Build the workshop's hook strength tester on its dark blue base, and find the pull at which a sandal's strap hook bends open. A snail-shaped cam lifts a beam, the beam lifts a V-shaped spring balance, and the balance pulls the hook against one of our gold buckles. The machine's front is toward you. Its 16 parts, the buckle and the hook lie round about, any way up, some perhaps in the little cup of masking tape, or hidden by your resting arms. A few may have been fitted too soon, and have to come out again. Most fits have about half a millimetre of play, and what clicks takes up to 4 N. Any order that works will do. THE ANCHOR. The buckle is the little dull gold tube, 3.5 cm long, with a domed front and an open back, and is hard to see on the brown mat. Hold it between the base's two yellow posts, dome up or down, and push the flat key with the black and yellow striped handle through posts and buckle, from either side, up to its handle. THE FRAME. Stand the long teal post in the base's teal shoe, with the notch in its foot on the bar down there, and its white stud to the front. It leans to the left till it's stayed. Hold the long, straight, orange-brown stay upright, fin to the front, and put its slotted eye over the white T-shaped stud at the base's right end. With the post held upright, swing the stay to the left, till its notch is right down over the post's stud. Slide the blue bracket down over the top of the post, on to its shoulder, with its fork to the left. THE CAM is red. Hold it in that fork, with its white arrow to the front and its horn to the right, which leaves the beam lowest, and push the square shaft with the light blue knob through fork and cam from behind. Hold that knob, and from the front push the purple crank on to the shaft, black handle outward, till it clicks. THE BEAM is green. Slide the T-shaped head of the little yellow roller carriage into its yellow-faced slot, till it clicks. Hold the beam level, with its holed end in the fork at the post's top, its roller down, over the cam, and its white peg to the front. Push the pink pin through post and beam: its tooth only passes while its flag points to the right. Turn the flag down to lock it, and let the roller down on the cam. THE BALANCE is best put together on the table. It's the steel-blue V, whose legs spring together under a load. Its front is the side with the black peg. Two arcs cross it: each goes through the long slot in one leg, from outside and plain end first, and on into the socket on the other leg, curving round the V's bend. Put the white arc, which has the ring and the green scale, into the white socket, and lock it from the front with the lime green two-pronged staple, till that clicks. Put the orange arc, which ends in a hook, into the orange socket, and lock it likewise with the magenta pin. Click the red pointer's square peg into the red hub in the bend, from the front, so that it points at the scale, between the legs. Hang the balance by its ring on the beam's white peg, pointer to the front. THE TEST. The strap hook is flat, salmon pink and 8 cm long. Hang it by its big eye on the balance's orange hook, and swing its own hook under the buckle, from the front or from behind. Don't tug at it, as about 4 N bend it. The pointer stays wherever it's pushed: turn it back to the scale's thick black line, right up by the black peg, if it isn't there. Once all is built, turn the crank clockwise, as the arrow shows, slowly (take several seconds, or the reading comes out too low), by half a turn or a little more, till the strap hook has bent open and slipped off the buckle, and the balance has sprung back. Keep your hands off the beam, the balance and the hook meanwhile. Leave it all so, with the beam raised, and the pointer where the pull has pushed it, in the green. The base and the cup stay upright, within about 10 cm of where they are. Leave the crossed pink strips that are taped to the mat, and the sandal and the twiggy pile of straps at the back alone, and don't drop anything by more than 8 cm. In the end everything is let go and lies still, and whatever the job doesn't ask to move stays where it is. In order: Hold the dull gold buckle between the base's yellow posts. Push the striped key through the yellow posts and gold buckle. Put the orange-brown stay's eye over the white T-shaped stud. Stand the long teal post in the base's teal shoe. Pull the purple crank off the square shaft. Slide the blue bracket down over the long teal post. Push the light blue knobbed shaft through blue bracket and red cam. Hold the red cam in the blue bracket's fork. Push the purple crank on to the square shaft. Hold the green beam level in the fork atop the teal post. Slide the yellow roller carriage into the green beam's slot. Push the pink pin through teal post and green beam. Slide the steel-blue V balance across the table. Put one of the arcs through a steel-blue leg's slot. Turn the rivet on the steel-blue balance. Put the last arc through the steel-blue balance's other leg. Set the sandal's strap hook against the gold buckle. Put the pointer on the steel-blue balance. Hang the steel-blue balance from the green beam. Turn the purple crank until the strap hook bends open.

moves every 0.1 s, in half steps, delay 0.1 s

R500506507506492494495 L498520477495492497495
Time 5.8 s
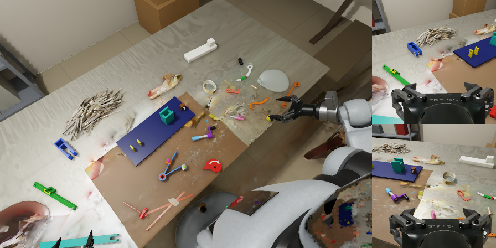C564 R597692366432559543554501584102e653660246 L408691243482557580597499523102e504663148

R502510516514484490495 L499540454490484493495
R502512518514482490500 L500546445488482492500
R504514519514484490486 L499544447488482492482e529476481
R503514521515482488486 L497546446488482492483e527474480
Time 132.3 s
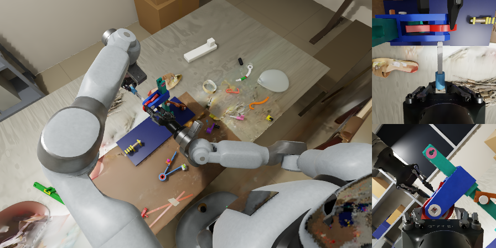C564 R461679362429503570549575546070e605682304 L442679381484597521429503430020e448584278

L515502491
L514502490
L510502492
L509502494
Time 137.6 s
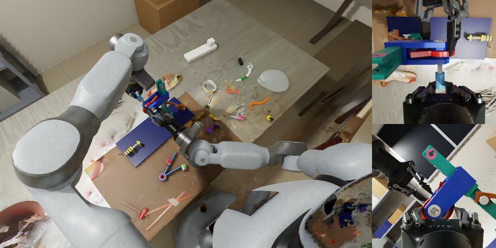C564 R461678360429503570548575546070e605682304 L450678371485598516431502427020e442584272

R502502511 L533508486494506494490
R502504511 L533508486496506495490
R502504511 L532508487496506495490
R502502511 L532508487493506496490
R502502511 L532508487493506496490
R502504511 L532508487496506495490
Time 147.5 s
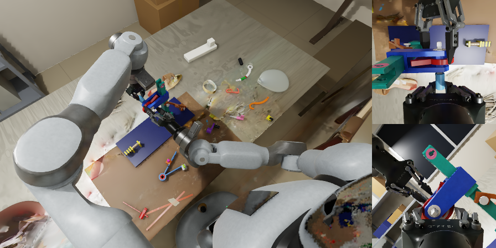C564 R461678361429503570548575546070e605682304 L453678369491599513430503429020e443583273

R502500504 L499502497501500498490
R501498503 L502502497492500509490
L501500498486500515490
R499498502 L503500499486500515490
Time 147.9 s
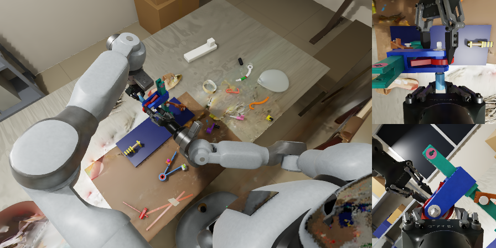C564 R461679361429503570548575546070e605682304 L453678369490599513430502429020e442583272

R499502502 L503500499498500503490
R499504502 L503498499508500491490
R501504503 L504498498511500486490e465490466
R502502504 L504496498513502487490
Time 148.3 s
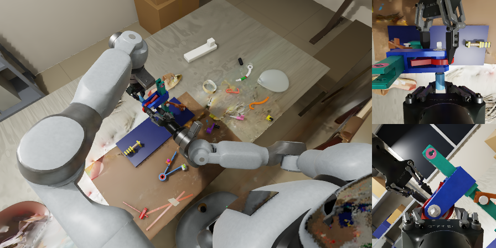C564 R461679361429503570548575546070e605682304 L453678369491599512430502429020e443583273

L506498494504500498490
R501500503 L507500493492500509490
L506500494491502511490
R502500504 L506500494
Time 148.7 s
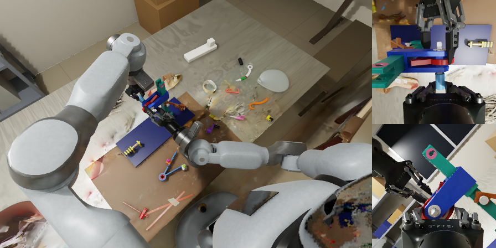C564 R461679361429503570548575546070e605682304 L453678368490599514430503428020e442582272

L506500494
L506500494
R502502504 L506502494
R502502504 L506502494
R502502504 L506500494
R502502504 L506500494
R502502504 L506502494
R502502504 L506502494
R502502504 L506500494
R502500504 L506502494
R502500504 L506502494
R501502503 L506502494
L506502494
L506502494
L506502494
L506502494
L506502494
L506502494
L506502494
L506502494
L506502494
L506502494
L506502494
L506502494
L506502494
L506502494
R501502503 L505500496497502498490
R502504504 L504498498
R503502507 L504500498503502492490
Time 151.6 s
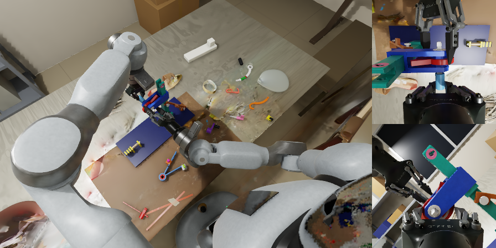C564 R461678361429503570548575546070e605682304 L453678368491599513430503429020e443582272

R503500507 L505502496510502488490
R502500504 L505502496502502497490
R501498503 L505504496489502510490
R499498502 L507502497483502515490
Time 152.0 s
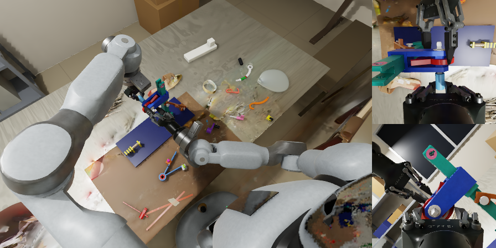C564 R461678361429503570548575546070e605682304 L453678368494599515430506429020e441582270

R497500501 L506502499484500514490
R497502501 L506500499496500502490
R497504501 L507500500508500491490
R499506502 L508498495514500485490
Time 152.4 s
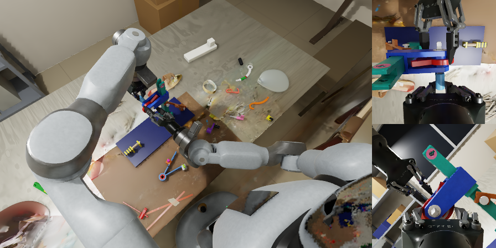C564 R461679361429503570549575545070e605683304 L453678368489599509430499429020e446582275

R501504503 L508496495514502485490
R502502501 L510498492502502497490
R501500503 L511500490489502510490
L509500494489502510490
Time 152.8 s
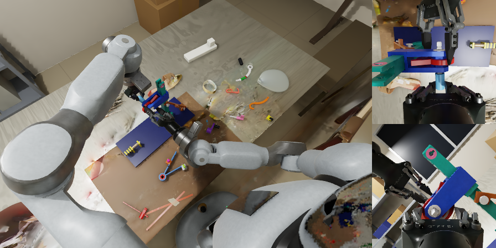C564 R461679361429503570548575546070e605683304 L454678368494599515430506429020e440582270

R500500504 L508500495
R500500504 L509500494
R500500504 L509502494
R500500504 L509502494
R500500504 L509500494
R500500504 L509500494
R500500504 L509502494
R500500504 L509502494
R500500504 L509500494
R500500504 L509500494
R500500504 L509502494
R500500504 L509502494
R500500504 L502502501
R500500504 L495502508
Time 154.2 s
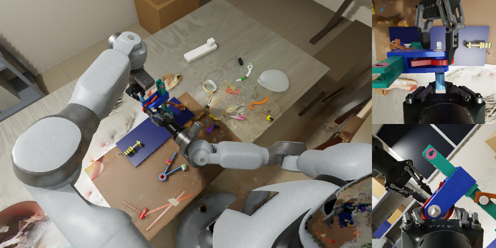C564 R461679361429503570548575546070e605683304 L454678368491599512430502429020e443582273

L487500513
L481500519
L478498519
L477498521
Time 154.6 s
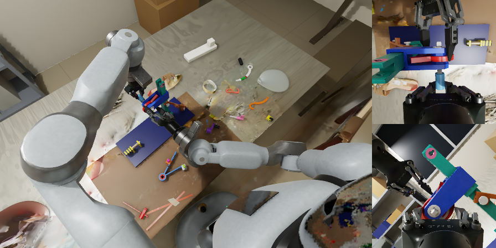C564 R461679361429503570549575546070e605682304 L452678370492599511429502430020e445583275

L475498520
L473498520
L475498520
L477498521
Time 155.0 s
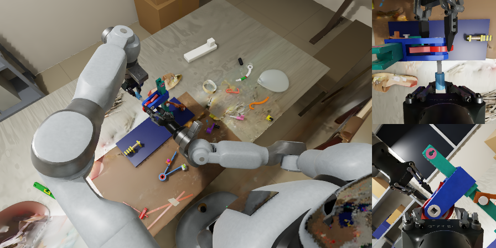C564 R461679362429503571549575545070e605682304 L448678374492599511429502430020e447585277

L478500519
L483500515
L486500515
R497498493 L496500509
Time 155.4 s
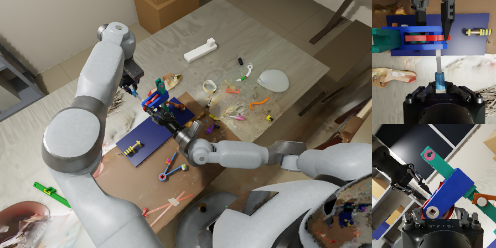C564 R461679362430503571549575545070e605682304 L444678377491599511429502429020e449587279

R497498493 L499500509
R497500493 L499500509
R497498493 L497502512
R498500496 L497502512
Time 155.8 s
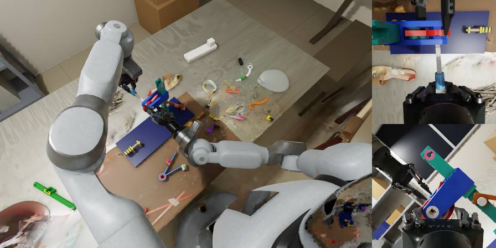C564 R461679362429503571549575545070e605682304 L443678378491599511429501429020e450588280

L501502510
L512502508
L515502507
L516502505
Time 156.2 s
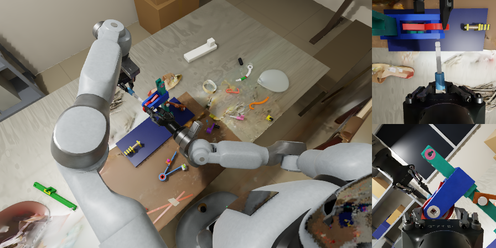C564 R461679362429503571549575545070e605682304 L440678379490599511430501429020e451588281

L516502505
L516502505
L514502504
L509502504
L506500502
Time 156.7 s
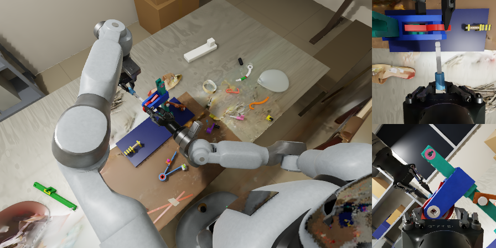C564 R461679362429503571549575545070e605682304 L441678379490599511429501429020e452588281

hold
hold
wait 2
L499502502496502495490
L499504502494506491490
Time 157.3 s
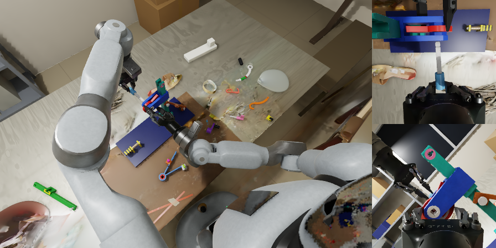C564 R461679362429503571549575545070e605682304 L443678379492599511429502430020e452589281

L494504501499500497490
L497502498
hold
hold
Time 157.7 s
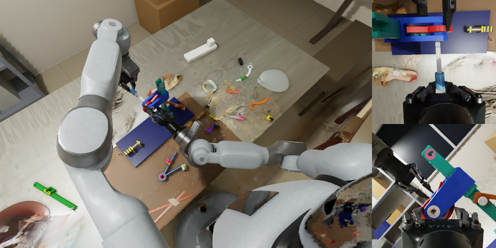C564 R461679362429503571549575545070e605682304 L443679379494599510428503430020e452591282

hold
L496504500498502503490
L497504501
hold
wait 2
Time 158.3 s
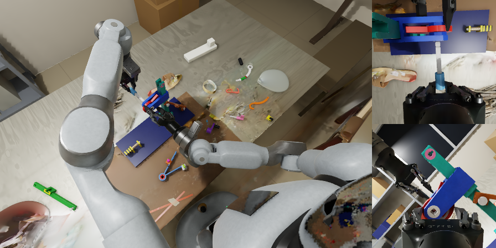C564 R461679362429503571549575545070e605682304 L443679380493599510428502431020e453592283

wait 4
R498500499 L500498500
R498500499498500499490 L502496501500502500490
R499500497497502498490 L503496499499504502490
R499498497497504498490 L503496499499506502490
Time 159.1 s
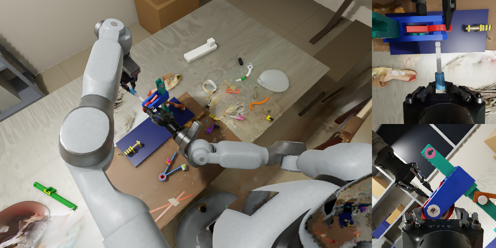C564 R461679361429504571549575545070e605683304 L442679380492599510427501431020e453592283

R497494498 L506498499
R498496499 L507498497498502496490
L508500495
L507502493496502495490
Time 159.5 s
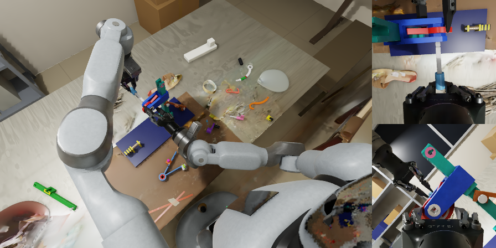C564 R461679361430505572550575543070e604683303 L443678379492599509426501432020e452592282

L508504491495502497490
L507502493
L507502493495502497490
L507502493
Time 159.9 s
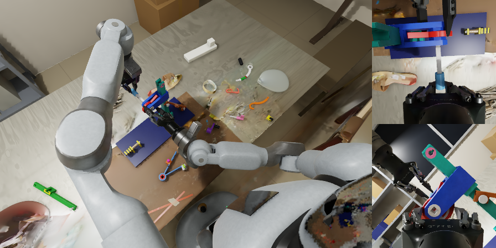C564 R461679361430505572550575543070e604683303 L445679378493599508426500433020e451593282

L505502496
hold
hold
hold
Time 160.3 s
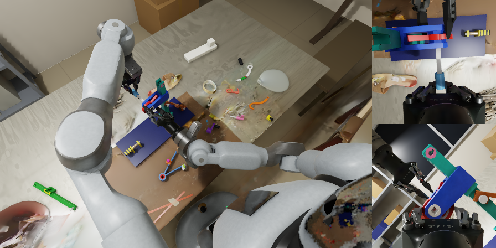C564 R461679361430505572550575543070e604683303 L445679377494600507426500433020e451594282

hold
L503500495500500500490
L508500491
L509498489
L509498489e495474492
L508498491e499472494
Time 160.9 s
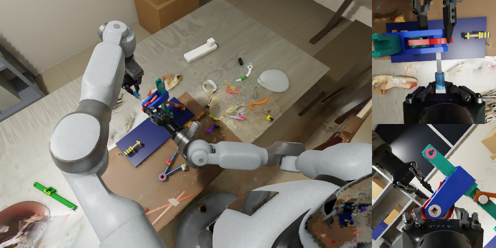C564 R461679361430505572550575543070e604683303 L447679375495600507426501433020e449593280

L505498492
L506500494
L506498494
L505498492
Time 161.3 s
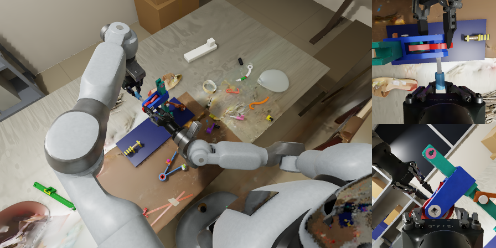C564 R461679361430505572550575543070e604683303 L449679374494600507426500433020e448590279

L505498492
L502500497e501484498
L500500500e504486500
hold
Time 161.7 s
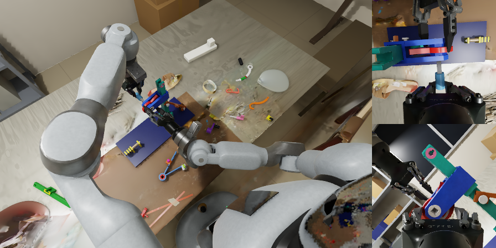C564 R461679361430505572550575543070e604683303 L450679373495600507426501433020e448589278

hold
hold
L502498497
L504498493
L504500493
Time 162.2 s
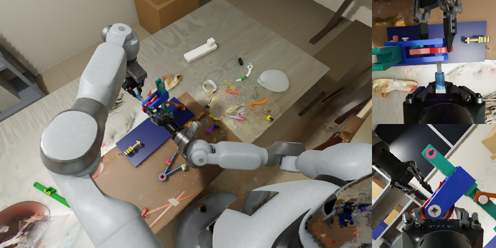C564 R461679361430505572550575543070e604683303 L450679373494600507426501433020e448588278

L506500494
L507500493
L506500494
L506500494
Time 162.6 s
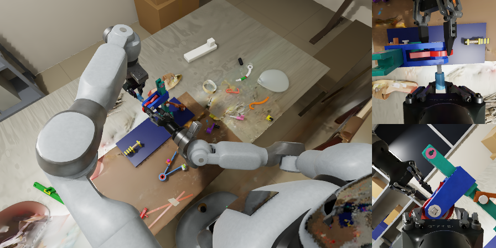C564 R461679361430505572550575543070e604683303 L451679371494600507426500433020e447587277

L507500493
L506500494
L502500497e503488499
Le504488500
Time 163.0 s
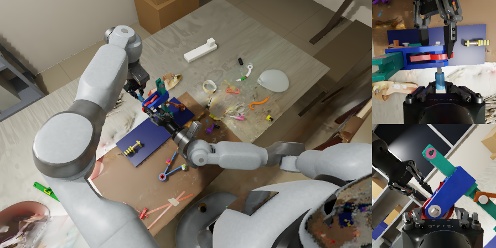C564 R461679361430505572550575543070e604683303 L452679371494600507426501433020e446586277

hold
hold
hold
L505500496
L508500491
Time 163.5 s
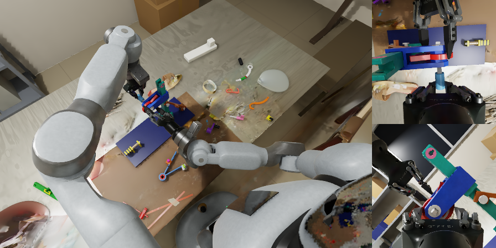C564 R461679361430505572550575543070e604683303 L452679370494600507426501433020e447585277

L509500489
L508500491
L507500493
L507500493
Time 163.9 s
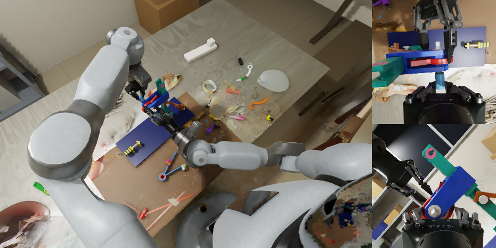C564 R461679361430505572550575543070e604683303 L454679369494600507426500433020e446584276

L507500493
L507500493
L505500496
hold
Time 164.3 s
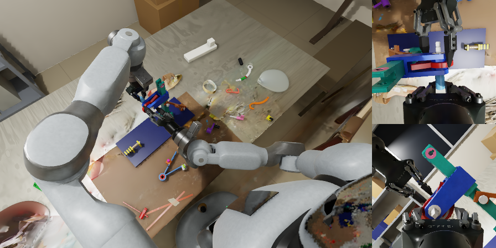C564 R461679361430505572550575543070e604683303 L455679368494600507426500433020e445584275

hold
hold
R500500500500500500514
R500500500500500500512
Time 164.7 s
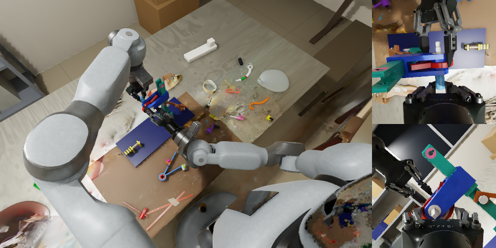C564 R461679361430505572550575543070e604683303 L455679368494600507426500433020e445584275

R500500500500500500511
hold
hold
hold
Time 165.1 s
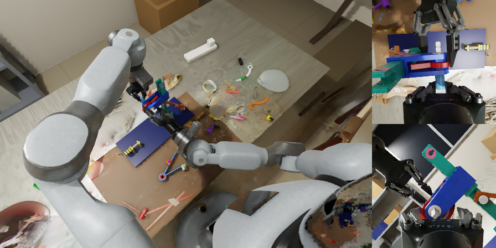C564 R461679361430505572550575543081e604683303 L455679367494600507426500433020e445584275

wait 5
R519498479
R539498458
R549508450500496496500
R551514457502496489500
R552524474509494479495e561488487
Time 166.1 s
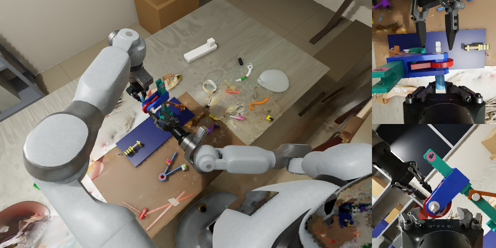C564 R468679355430506571552573544081e611682301 L455679367494600507426500433020e445584275

R550534482511490472495e563482495
R555542495513492468488
R555540500514492466491
R554544497514490466486
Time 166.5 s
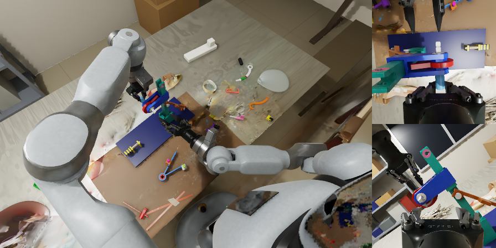C564 R478686352428514568562557553072e623678302 L455679367494600507426500433020e445584275

R554542497514490466490
R553546496516492465486
R553542496514490466490e545470508
R554544494514490466486e544470505
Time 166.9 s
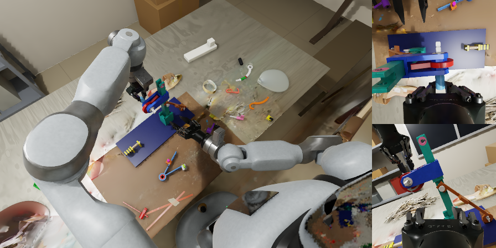C564 R489695352429524566570535563057e634671307 L455679367494600507426500433020e445584275

R556544498514492466490
R553544496514492466486
R553544496516490465491
R553544496516490465491
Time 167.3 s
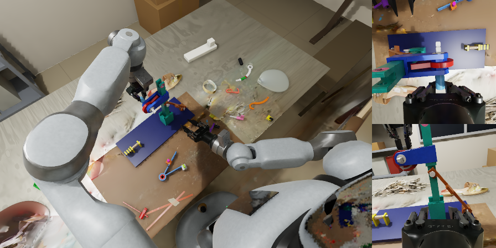C564 R500704352432534564571510570042e641665309 L455679367494600507426500433020e445584275

R553544499514490466495
R553542499514490466500
R555542500516490465500e524478499
R553542499514492466500e521482497
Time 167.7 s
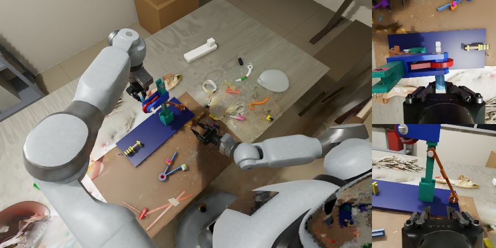C564 R510712352437543564565485574035e647659311 L455679367494600507426500433020e445584275

R554546494514492466500
R555546495514490466500
R554546497513490465500
R551542502513492468500
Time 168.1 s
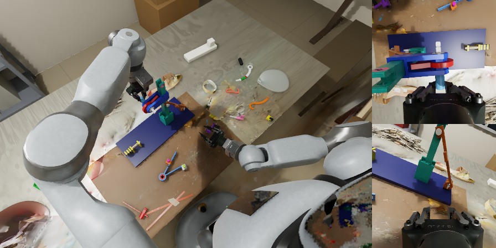C564 R521721352444551565554463576035e650655312 L455679367494600507426500433020e445584275

R542534501513494473500
R536530499510496478500
R520518499505498489500
R517514499504498491500
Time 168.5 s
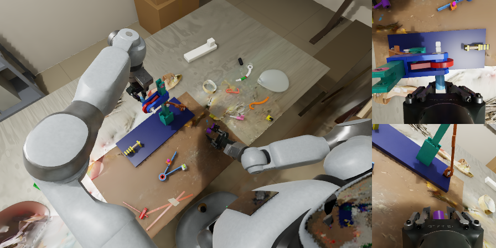C564 R528727352450555567543449574035e651653313 L455679367494600507426500433020e445584275

R519516500505496489500
R519516500505496489500
R516514501505498489500
R513512501504498491500
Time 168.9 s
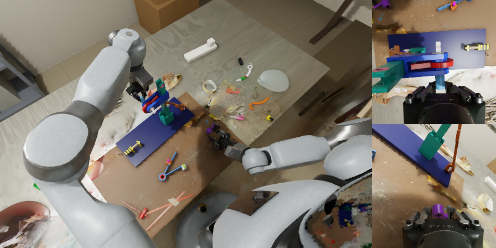C564 R532729352452556568538443573035e651652313 L455679367494600507426500433020e445584275

R510510499502498494500e495492516
R510508499502498494500e494490520
R511508502503498495500
R511510502504498493500
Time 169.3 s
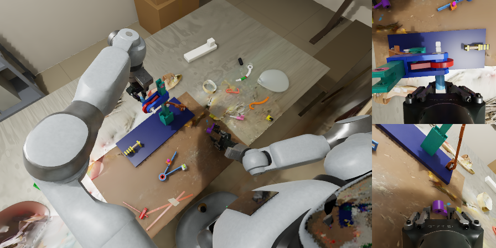C564 R533731352454557568535441573035e651652315 L455679367494600507426500433020e445584275

R509508501
R504502500
hold
hold
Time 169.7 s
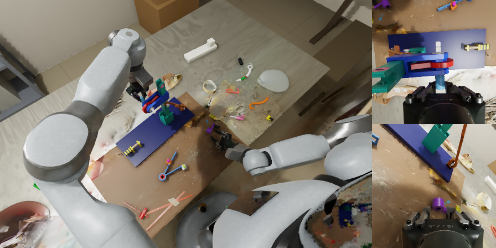C564 R535732352455557569533439572035e650652316 L455679367494600507426500433020e445583275

hold
R494508513
R485514524500502500500
R485516524
R488514518
R494510513
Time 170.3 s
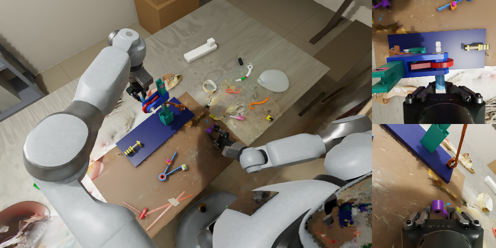C564 R532734355455557569533439572035e648653317 L455679367494600507426500433020e445583275

R496506509e492494516
R497504505e491492518
R498504503
R501502503500500500465
